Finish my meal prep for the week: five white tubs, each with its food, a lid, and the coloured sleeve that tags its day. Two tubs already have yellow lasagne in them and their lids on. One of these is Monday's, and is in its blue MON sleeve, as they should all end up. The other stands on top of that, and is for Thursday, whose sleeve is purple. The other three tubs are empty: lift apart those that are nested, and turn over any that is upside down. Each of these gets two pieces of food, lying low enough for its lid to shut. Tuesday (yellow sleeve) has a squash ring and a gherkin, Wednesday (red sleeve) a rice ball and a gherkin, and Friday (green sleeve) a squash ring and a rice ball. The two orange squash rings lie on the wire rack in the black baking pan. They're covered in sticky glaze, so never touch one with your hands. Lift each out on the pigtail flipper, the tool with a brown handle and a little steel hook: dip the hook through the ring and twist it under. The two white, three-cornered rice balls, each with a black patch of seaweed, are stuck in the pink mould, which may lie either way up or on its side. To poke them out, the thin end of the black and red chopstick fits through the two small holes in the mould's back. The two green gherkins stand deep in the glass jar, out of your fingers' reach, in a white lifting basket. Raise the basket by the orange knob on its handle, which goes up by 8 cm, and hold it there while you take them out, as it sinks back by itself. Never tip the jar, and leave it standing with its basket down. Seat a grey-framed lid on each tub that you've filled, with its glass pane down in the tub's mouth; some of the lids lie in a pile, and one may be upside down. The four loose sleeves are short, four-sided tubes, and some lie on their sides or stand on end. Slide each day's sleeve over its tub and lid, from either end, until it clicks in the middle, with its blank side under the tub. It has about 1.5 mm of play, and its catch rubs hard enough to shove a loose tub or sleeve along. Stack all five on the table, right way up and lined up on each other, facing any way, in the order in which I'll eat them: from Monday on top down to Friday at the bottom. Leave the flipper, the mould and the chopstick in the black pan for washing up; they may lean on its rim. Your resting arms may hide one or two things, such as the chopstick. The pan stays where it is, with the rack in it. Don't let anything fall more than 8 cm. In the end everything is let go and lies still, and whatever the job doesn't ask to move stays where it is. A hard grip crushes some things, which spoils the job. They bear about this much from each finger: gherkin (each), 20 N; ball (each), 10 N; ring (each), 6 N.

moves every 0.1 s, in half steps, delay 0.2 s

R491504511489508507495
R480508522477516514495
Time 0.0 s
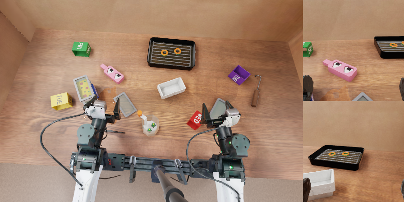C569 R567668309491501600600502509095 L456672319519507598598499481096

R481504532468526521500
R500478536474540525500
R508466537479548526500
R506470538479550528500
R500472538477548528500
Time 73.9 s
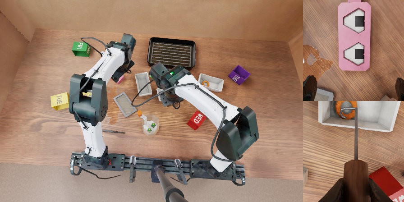C569 R526683320515598511594482529024 L462696363474594522565500576087

R513440585524488522490
R513454589526482521490
R515464593526480521490
R511470567518482514490
R511474567516480515490
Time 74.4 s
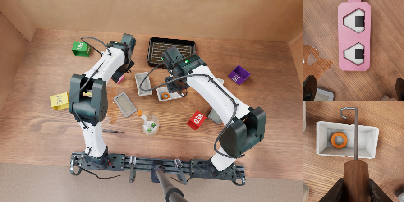C569 R531677336503597525595489528024 L462696363474594522565500576087

R508476582520480516490
R514474595522480518490
R511474571518482514490
R507474572518480514490
R506472582522478516490
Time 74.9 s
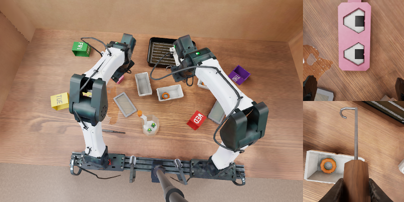C569 R536677350496594533594492534024 L462696363474594522565500576087

R514470597526478518490
R511472571520482514490
R509476571520482514490
R508478582524480516490
R514480595526478518490
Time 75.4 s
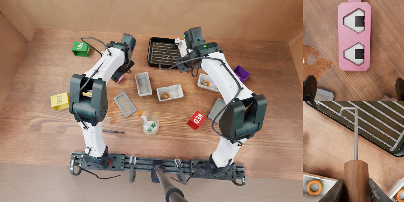C569 R539678363487590541591495540024 L462696363474594522565500576087

R513482569520482514490
R509490567520480516490
R505496572524480518490
R510506583528478517490
R510504559520482514490
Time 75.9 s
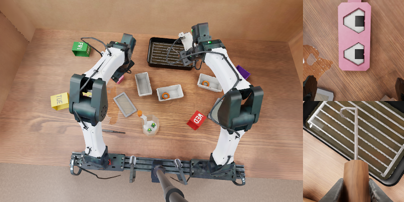C569 R542682377476584549588498547024 L462696363474594522565500576087

R509510553520482514490
R504510562524480516490
R506522564526478518490
R509522545518482514490
R505522534513484513490
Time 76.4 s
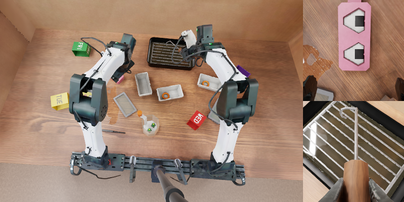C569 R545690389466576556585498553024 L462696363474594522565500576087

R501514526515484511490
R500516524515486509490
R504522516511488509490
R505524510507490507490
R505516506503490506490
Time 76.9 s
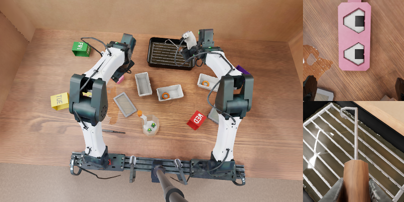C569 R545697395460570560582498557024 L462696363474594522565500576087

R504512504503492506490
R502506504505492506490
R504504504507494505490
R504510504504494504490
R506516501502494504490
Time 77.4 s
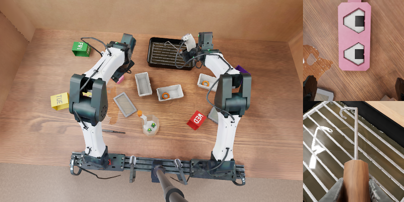C569 R545701396458569559581499559024 L462696363474594522565500576087

R504512502504494504490
R506504501504494504490
R506500501504496504490
R504496504504496504490
R506496503502496504490
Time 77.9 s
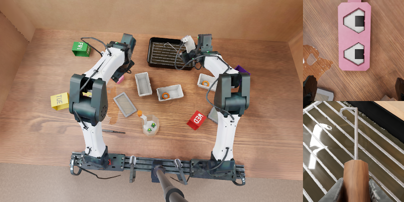C569 R545703395458569559581499559024 L462696363474594522565500576087

R506496501502496504490
R504496504502496504490
R502496502
R498496502
R496496502
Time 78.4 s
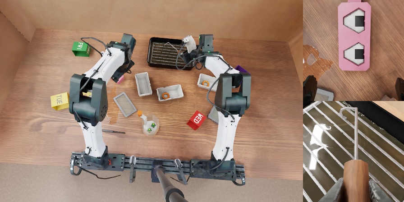C569 R546704395457568559580500560024 L462696363474594522565500576087

R498494502
R500496502
R500496504
R500496504
R500496504
R500494504
R500494504
R500494504
R500494504502500500516
R500494504502500500516
R500496502502500500513
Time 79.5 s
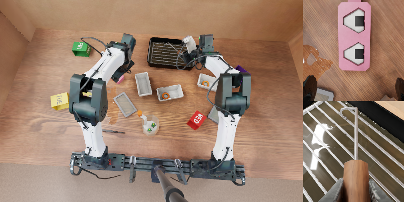C569 R546704395456568558580500560026 L462696363474594522565500576087

hold
hold
hold
R504490498
R506480495
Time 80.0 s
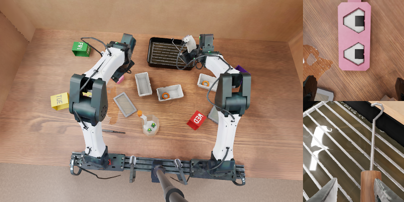C569 R546703396456567559580500560039 L462696363474594522565500576087

R509462489
R513444485
R511440491
R508440495506500499500
R502446498508500499500
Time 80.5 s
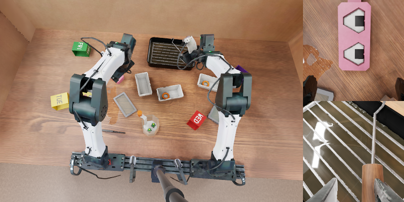C569 R547703394456570557580502560039 L462696363474594522565500576087

R500450500508500499500
R500450500508500499500
R500450500508500499500
R500456500508500499500
R500472500
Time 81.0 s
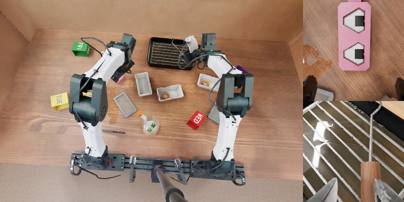C569 R548700394456569557580501560039 L462696363474594522565500576087

R500496498
R500510498
R500512498
R500512498
R500512498
